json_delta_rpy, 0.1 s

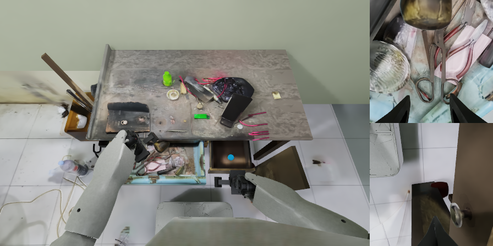R 272 -171 -40, 18 0 -98, 98 -1 18, 0. L 387 270 10, -2 -6 -100, -77 -63 5, 44. Base. Head 0 66. Camera 162 60 879, 41 0 -91, 0 -100 0

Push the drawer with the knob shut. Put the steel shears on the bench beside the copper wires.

{"right": {"position": {"x": 3.8, "y": -0.6, "z": 1.0}, "rotation": {"roll": -0.1, "pitch": -0.7, "yaw": -0.4}}, "left": {"position": {"x": -5.4, "y": -11.4, "z": -13.0}, "rotation": {"roll": -0.9, "pitch": 0.7, "yaw": -0.2}}, "base": {"forward": 0.0, "left": 0.0, "turn_left": 0.2}}
